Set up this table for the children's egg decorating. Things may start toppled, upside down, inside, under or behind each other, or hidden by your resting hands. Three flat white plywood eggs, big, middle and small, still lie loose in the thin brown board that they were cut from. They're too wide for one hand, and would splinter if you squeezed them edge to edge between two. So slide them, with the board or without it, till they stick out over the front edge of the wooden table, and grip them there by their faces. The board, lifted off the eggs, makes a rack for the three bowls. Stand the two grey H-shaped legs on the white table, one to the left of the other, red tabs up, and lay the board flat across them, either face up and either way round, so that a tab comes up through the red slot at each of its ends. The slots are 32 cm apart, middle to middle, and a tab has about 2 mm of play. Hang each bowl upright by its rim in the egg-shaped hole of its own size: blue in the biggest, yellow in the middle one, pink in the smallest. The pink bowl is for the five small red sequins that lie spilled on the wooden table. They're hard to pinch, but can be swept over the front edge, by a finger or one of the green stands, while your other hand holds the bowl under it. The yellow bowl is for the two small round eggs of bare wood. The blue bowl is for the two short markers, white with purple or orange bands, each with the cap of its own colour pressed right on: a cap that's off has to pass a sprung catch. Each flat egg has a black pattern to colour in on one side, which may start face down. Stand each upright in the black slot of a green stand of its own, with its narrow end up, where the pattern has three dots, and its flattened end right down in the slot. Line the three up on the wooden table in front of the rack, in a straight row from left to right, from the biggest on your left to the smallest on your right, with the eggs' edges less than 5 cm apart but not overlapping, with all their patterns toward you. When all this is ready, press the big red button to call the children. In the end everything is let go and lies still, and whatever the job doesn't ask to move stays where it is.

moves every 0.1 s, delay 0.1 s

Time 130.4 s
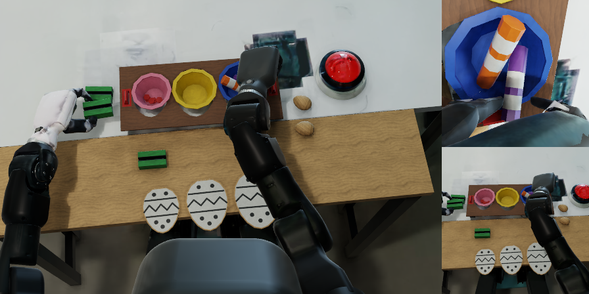C568 R519784407511595528490473596031e533760311 L427783385550587506502492600034e405769290

R497477498 L531428494503502500490
R497474496 L539429493503503500490
R508479488498502508524 L550437491503504501490
R518486480496504516524 L557442489503504501490e550504531
R538500469495509524512 L568457486503504499490e577517529
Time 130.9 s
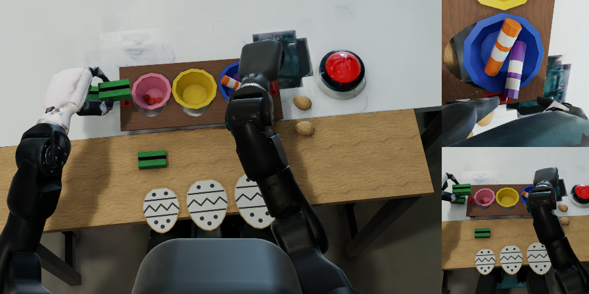C568 R519774402500597525494475597050e533763308 L444753380545589505503493600034e411766296

R552512460493512529500e517534473 L581468485503505494490
R556525457495514529500e512537465 L583494483501506495490
R552533458496516527500 L579512483501505496490
R538538464496514520500 L571536483499505498490e566528474
R526536472498511515500 L565552483498504498490
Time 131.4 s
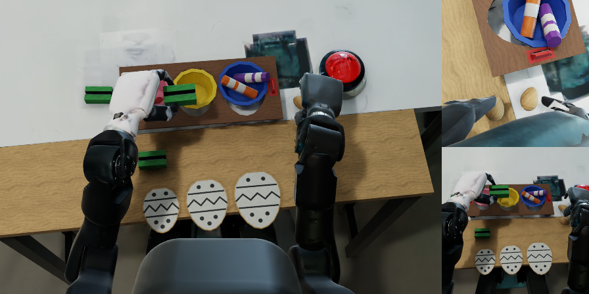C568 R542783384463590524524485596051e539775297 L479750373548587507508487599034e442774298

R514527482499507509500 L554565484497503498490
R509520489499505505500e490507486 L545572484496503499490
R503510495499503503500e489502494 L533575487496502499490e532520455
R499503497 L526574488496502499490e526515460
L520562489495501498490
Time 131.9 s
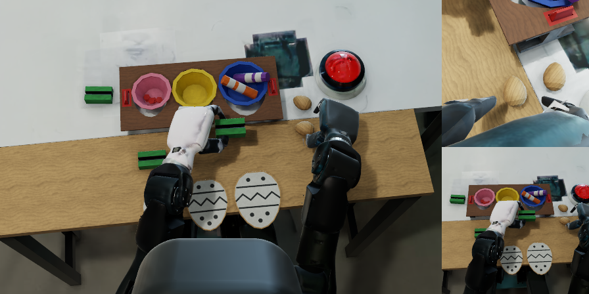C568 R546791379456586526532488594052e537780290 L499781368550586505512487598034e459784281

L513551491496500499490
L508537495
L505531496
L502522497
L500515498
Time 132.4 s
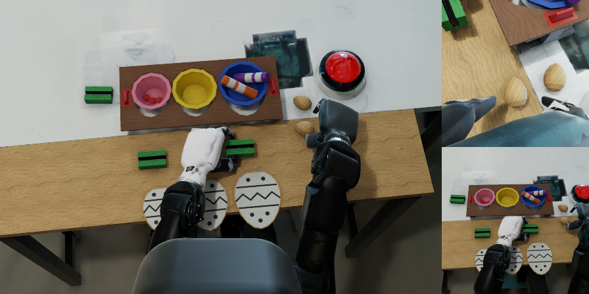C568 R546790379456586527532488594052e537780290 L502798367551586503512490599034e462787275

L499508499
Re495499500 L500503500
Re495499500
hold
R499499501
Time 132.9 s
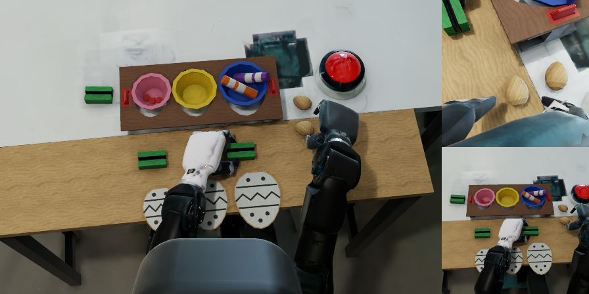C568 R546791379456586526532488594052e536780290 L503800366551586502512491599034e462787274

hold
hold
R496506502 L500501499501500500519
R492513502 L500501499501500500519
R490519501 L500501499500500501516
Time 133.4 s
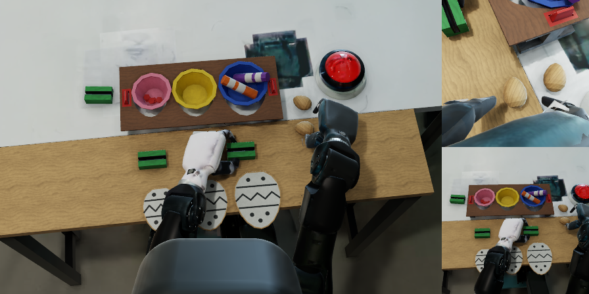C568 R545792380456586527532487594052e535780289 L503799366551586503512489599043e462787274

R491521500 L500501499499500501505
R494518500 L497493501
R495514500 L494485502500499501500
R497508500 L490476502501499501507
R498504499 L489471501501500502507
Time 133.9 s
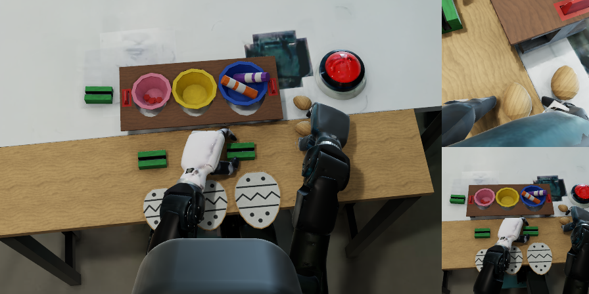C568 R543799381457586526532487594052e534781288 L501796366551586501513491599048e460787275

R501499502500499501460 L476461497502502507500
R503497504501500500460 L465454494503503511500
R503498504501500500474 L449453502505504516500
R502498502500500500475 L439459509504505519500
R501499502500500500475 L431469520504503520500
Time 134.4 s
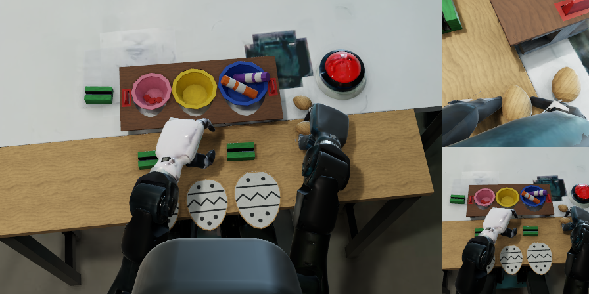C568 R543798381456586526532487594030e534781288 L484778364533594499523494597050e447784282

R500499501500500500475 L427477527504502521500e444477532
L428490532502501520500
L429496536502499518500
L432506538501497517500
L435513539500497516500
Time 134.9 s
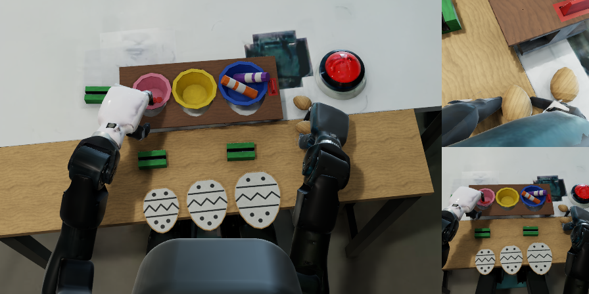C568 R543798381456586526532488594030e534780288 L451775380502600503527497596050e424774295

L442522540498496514500
L448527540498496512500e476468521
L462527533499497508500e484471520
L470524527499497507500
L482516519499498505500
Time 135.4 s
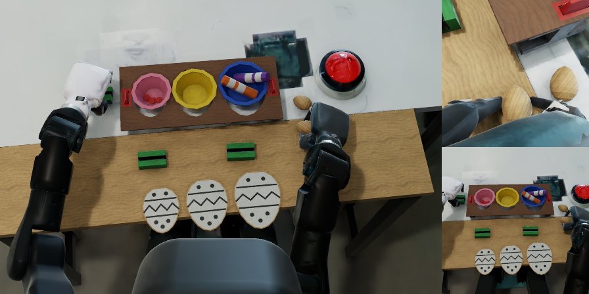C568 R543798381456586526532487594030e534780288 L429788398485599502522501598050e415763303

L492510512499499503500
L498503507
L501501503e498494504
Le497496502
hold
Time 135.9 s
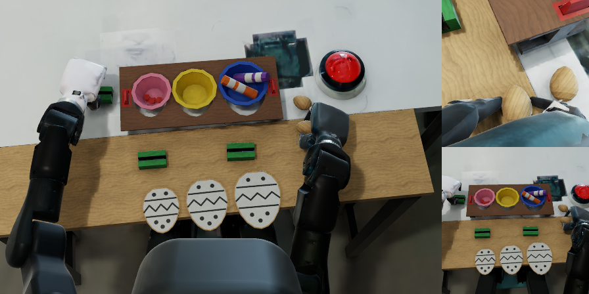C568 R543798381456586526532487594030e534780288 L429792400483599501522503597050e415759307

L497498501
L498498501
L498499500
hold
hold
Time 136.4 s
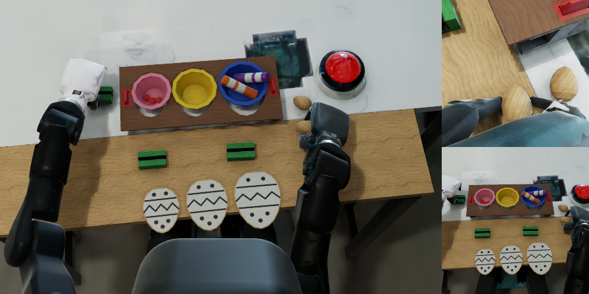C568 R543798381456586526532487594030e534780289 L428791401483599501522503598050e415759307

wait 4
R500491500 L500508499
R500482500 L499517497499500500500
R493466504501498499490 L498521497
R486456506502496499490 L499521498
R465449513503491499490 L501516500
R449448516502487499490 L502511501
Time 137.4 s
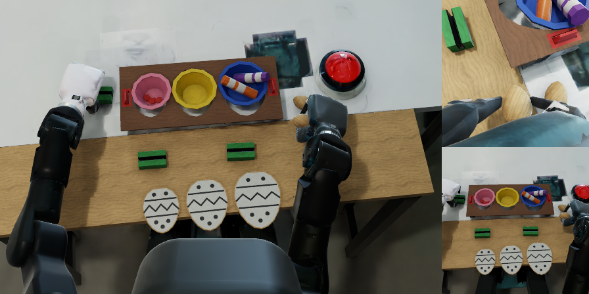C568 R537785382454586522526489596030e532775295 L426798400483598500521503598050e416759307

R435455521502484500490 L503505501e498495503
R429463523503482500490 L503500501e496495502
R425477522502481500490 L500499503501501501460
R424487522501481499490 L498498504501500500460
R427502520500481499490e490472520 L501499503500501500470
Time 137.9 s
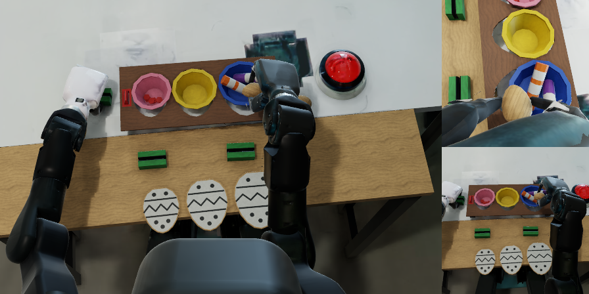C568 R505772393450586509498488599030e526763306 L427800401483598500521503598033e416758308

R430511519501482500490e493471520 L502498502500501500470
R452521516500487498490 L502498501500500500470
R470526513500490497490
R485526507500495498490
R494526502
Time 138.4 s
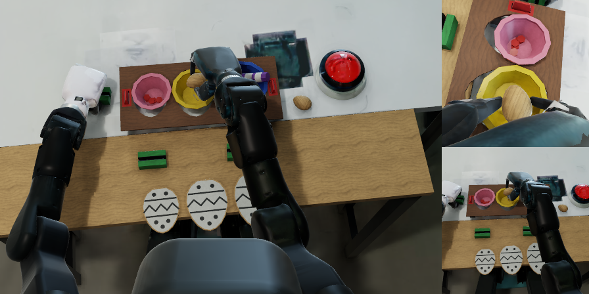C568 R482782400449586499476487596030e523753312 L427800401482598500522504598033e416757308

R498520500
R498515498e506501502 Le496495501
R499507499e506501502 Le496495501
R504505501
R504503501
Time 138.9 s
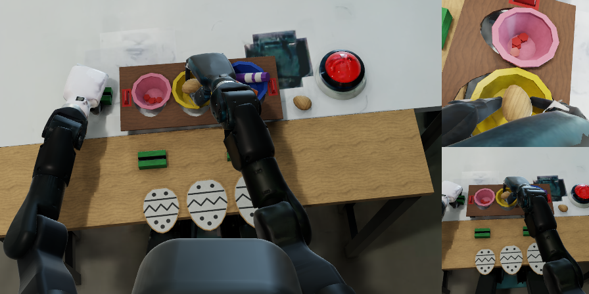C568 R481787401449586499475487596030e524753313 L427800401483598500521504598034e415756309

R502502500
R502502500
R501502500
R501502500
R501502500
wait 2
R501501500499500500519 L498491500
R501501500499500500519 L496481501500499499490
R501500500500500500515 L500467498
R500499500500500500505 L506457495
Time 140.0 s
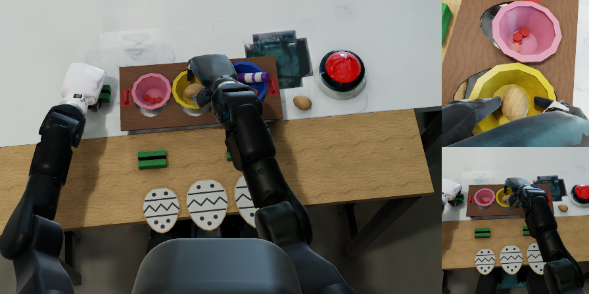C568 R481788400449586498476488596038e524753313 L427793401483599498521505598034e413755308

R502490501 L518446489
R504481502 L525441483501499500490
R509473503502501499516 L539445477
R512468504502501499516 L548452473502500501490
R530470501500505497508e518502505 L556466469502499501490
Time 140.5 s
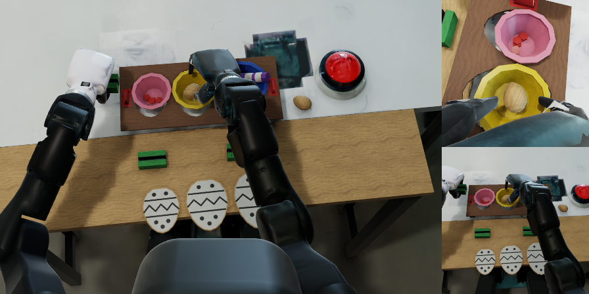C568 R483780400449586498476488596051e526753314 L440767391482598498517505598034e411755307

R548473498498510494500e524505505 L564476465
R566478499498514492500 L567499462501500499490
R575486498498516491500 L565515462500500499490e552538492
R579499497497517491500 L561536464498500498490e558548479
R579508496497517491500 L559551465497500496490
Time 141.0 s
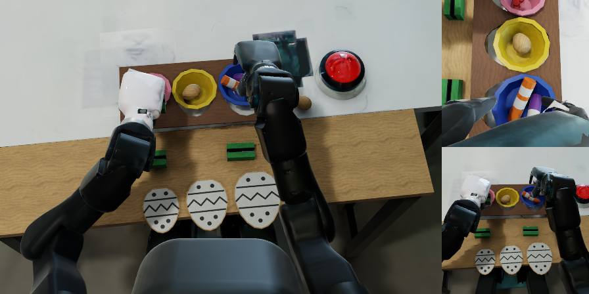C568 R513770398461592504497495600051e537756315 L468765375480598502513501599034e426764305

R575524496496516492500e521517491 L546561470497500498490
R570536496496515492500e515519488 L536563475497500499490e539540457
R550543494496511495500 L522557481496499499490e534534458
R535544494496508496500 L517551483495499498490
R521533495497505497500 L509539489497499499490
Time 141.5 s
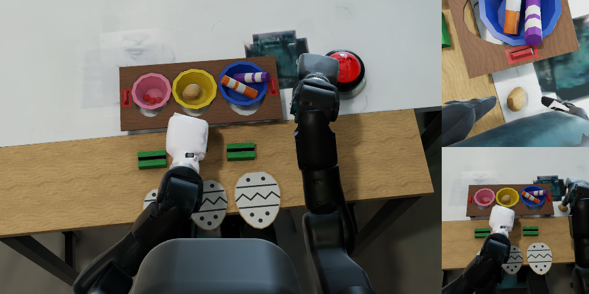C568 R541784396473596506519499598051e544762311 L484791365482598500513503599034e443781291

R512522497498503498500e489507493 L504531493
R506510499e484503496 L500521496e517511480
R496504499 L500515497e520510481
R494501499 L501510496498499498490
L501506497
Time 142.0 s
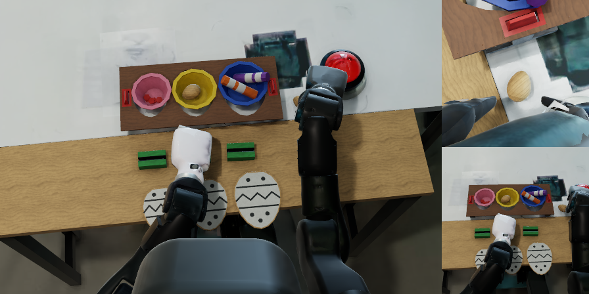C568 R545791395475597505523501597051e542765309 L485799364483598499513503599034e449785283

L499502498
L499502498
L499502499
hold
hold
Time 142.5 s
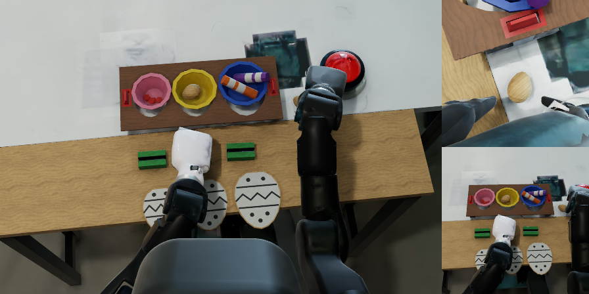C568 R545791395475597505522501597051e542765309 L484800364483598499513504599034e449785283

R495506500 L500501499500499500520
R491513500 L500501499500500500520
R490519499499500501500 L500501499499500500514
R492520498 Le515503491
R496518498e489502496 L500492500e518502493
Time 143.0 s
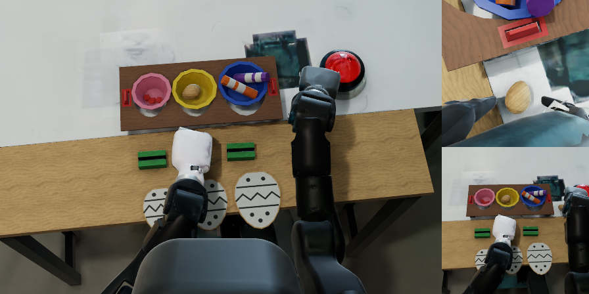C568 R542795396476597506521499598051e540765308 L484799365481598499513503599046e450785282

R498515498e489502496 L503485499500499498500
R496509498 L503477500501499499505
R497504499 L502475500501500500505
R501499502500500500460 L503482499501505490500
R503496505501500500460 L501493498501509480500
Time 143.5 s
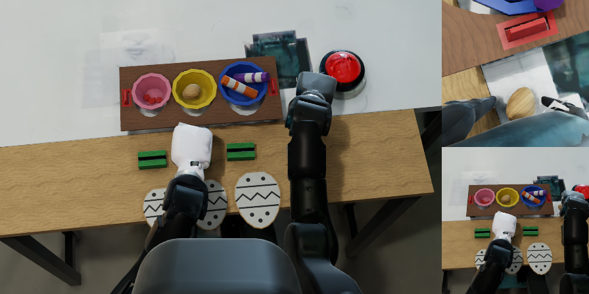C568 R541799396475597505522501598028e537765308 L487791364489599499517503599048e453785281

R503496504501500500475 L496492495501511469500
R502497502501500500476 L494490490500512461500
R502499501500500500476e495498500 L488476489500507456500
R502500501500501500476e494498500 L485468488498504454500
L479460491496501452500
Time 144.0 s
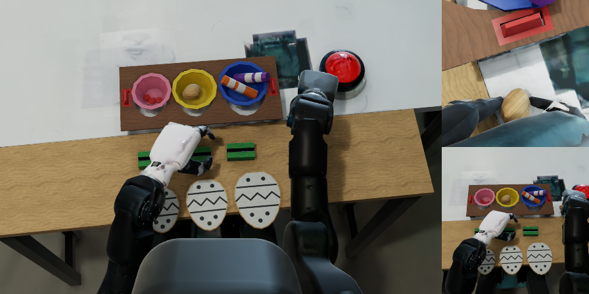C568 R543798397475597506523500597028e537765308 L488778359560580495532482593048e447788276

R497500500 L473458493494498452500
L464456497492495452500
L462455499491495452500
L455463503488494452500
L452470505485494452500
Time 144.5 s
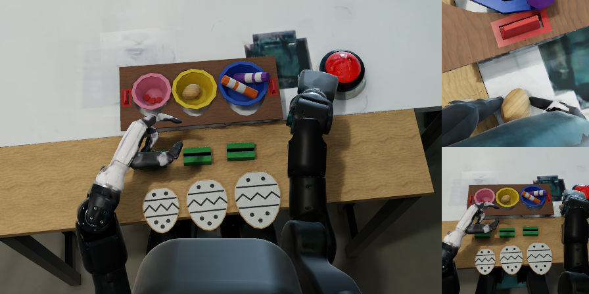C568 R542798397475597506522500597028e536765308 L469755358600502493507480598048e447789273

L451481507482494454500e518496504
L453489507480494455500e412506476
L457501507476496456500
L462531505465504461500
L471541502464506466500e445496479
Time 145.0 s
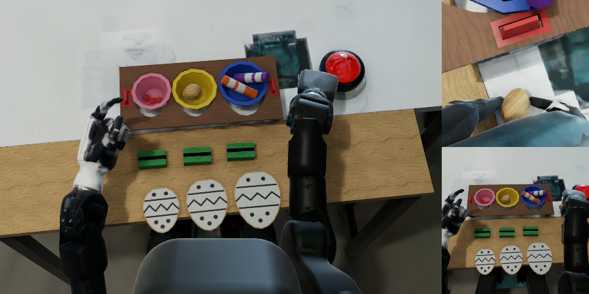C568 R542798397475597506522500597028e536765308 L446749362565425516499520598048e435790269

L481529500470506466500
L493523497475507469500
L500520495478508472500
L503517494482507478500e490499494
L503513495486505482500e486497495
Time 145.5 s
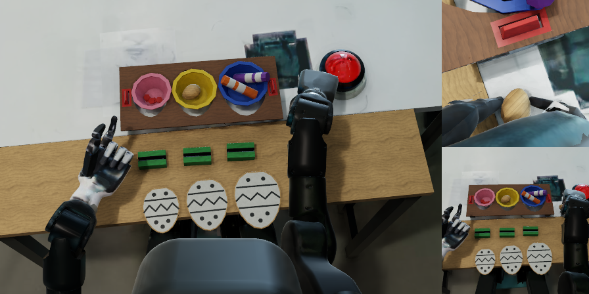C568 R542798397475597506522500597028e536765308 L443760362522415548534553578048e423789264

L503510496490504489500
L502506497494503495500
Re495499500 L501503499498501498500
Re495499500 L499501499e490497499
R497500500 Le490497499
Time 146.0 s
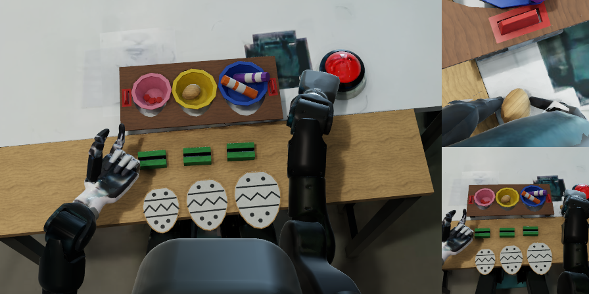C568 R543798397475597506524500597028e535764308 L444762361515418556544556571048e420788264

R497499501
R499499501
hold
hold
hold
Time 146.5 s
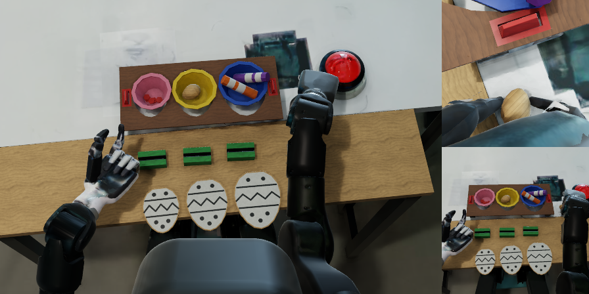C568 R542798397475597506523500597028e535764308 L443763361515418556543556570048e418788263

hold
R500490500
R500481499500499499490
R493465501501496499490
R486455501501494501490
R470443501503488501490
R457438501503484501490
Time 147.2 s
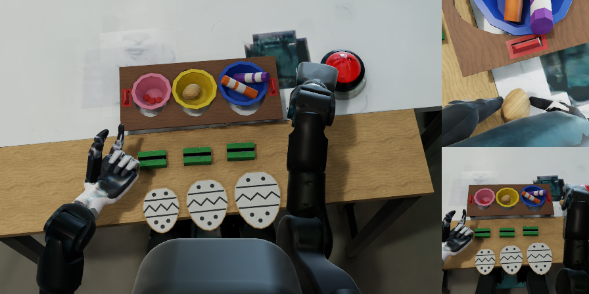C568 R537783396474597503514501599028e533760311 L443763361515418556543556570048e418788263

R442446500503479501490
R433454500503476501490
R427472499502475500490e487480509
R424485498501475500490e489481508
R430506497500478498490
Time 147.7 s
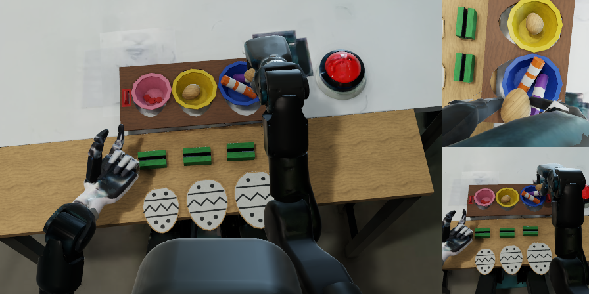C568 R505765396472596495475498597028e527751315 L443763361515418556543556570048e418788263

R434521497500480497490
R448531495498484498490
R462535494497487498490e498494502
R482533496498494498490e505500502
R502531499499500497490
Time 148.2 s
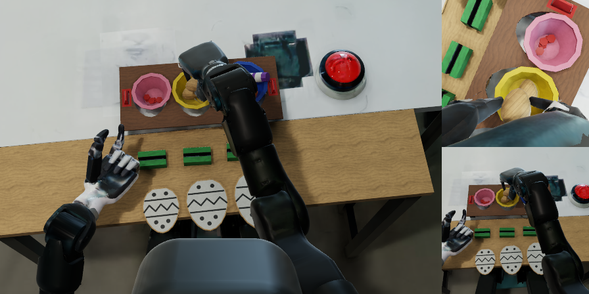C568 R481778395478597488450499587028e522747316 L443763361515418556543556570048e418788263

R506522501
R504518499
R502509499
R502504500
R502502500
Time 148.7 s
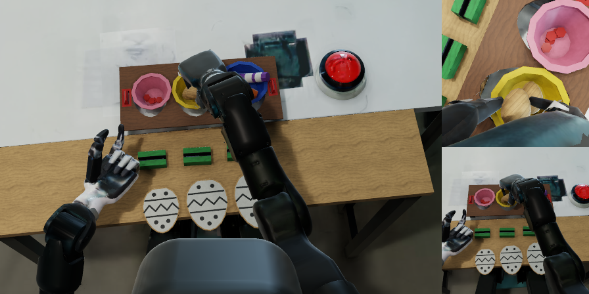C568 R482784395478597488451500587028e523748316 L443763361515418556543556570048e418788263

R502501500
R502502500
R502502500
R501502500
R502502500
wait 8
R499500500500500500520
R500500500500500500520
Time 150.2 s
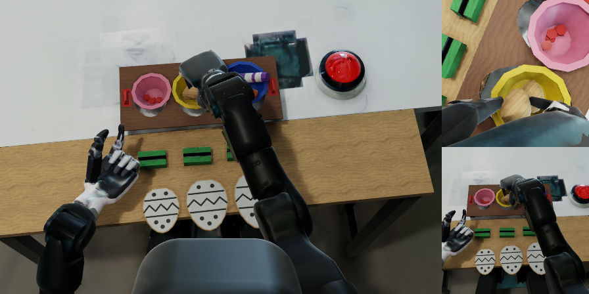C568 R483785395478597488452500588028e523748316 L443763361515418556543556570048e418788263

R499499500500500500516
R499499500500500500505
hold
hold
hold
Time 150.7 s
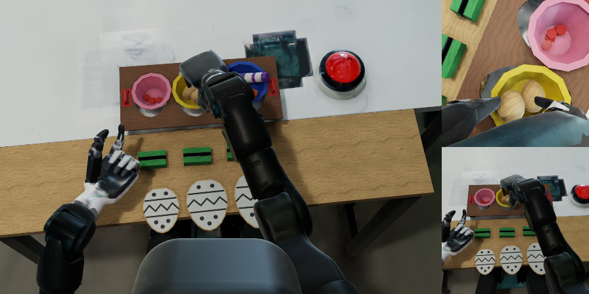C568 R483785395478597488452500588038e523748316 L443763361515418556543556570048e418788263

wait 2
R501491501
R503482503
R503474504
R504471504
R504482490505500501493
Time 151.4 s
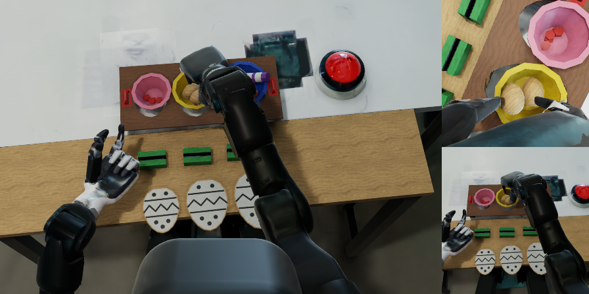C568 R484778395478597487452501588038e525750315 L443763361515418556543556570048e418788263

R505492477508501502493e514539482
R510505455514501503500e524566461
R516513439519500503500
R522520430521500504500
R526527424521499506500e542573417
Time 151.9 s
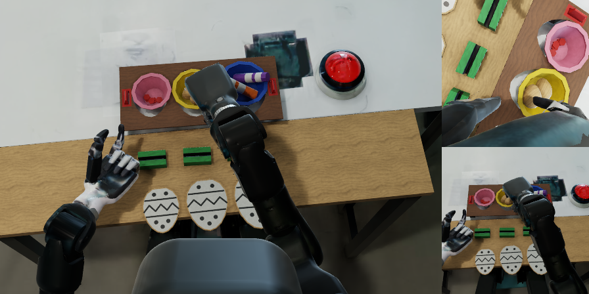C568 R488772377474595517453472584036e534771297 L443763361515418556543556570048e418788263

R524533423521496506500e553562409
R528537424522495504500
R529543424520492507500
R527548423517488510500
R527554429515486512500
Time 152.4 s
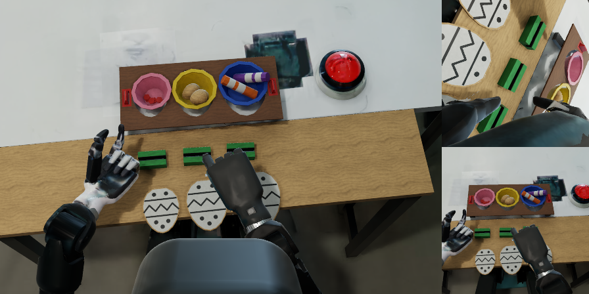C568 R495780343453571553452429553036e555791259 L443763361515418556543556570048e418788263

R525556435514485514500
R518551457510487513500
R510542476507488512500
R502526493505492509500
R498515501504495505500
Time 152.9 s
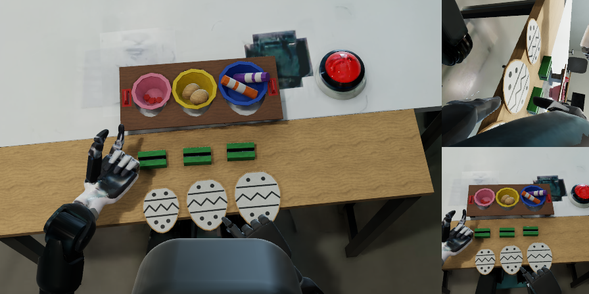C568 R501798325427544552464410526036e572790239 L443763361515418556543556570048e418788263

R497505502502497503500e502500514
R496501501e503499509
R497499500
hold
hold
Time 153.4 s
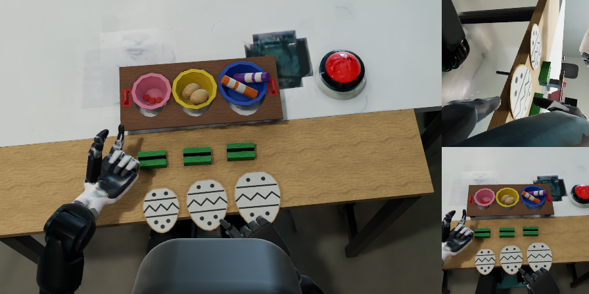C568 R500799325424541551466409523036e572791243 L443763361515418556543556570048e418788263

hold
R496504503
R490509506501500499500
R486509508
R483504508
R485501507
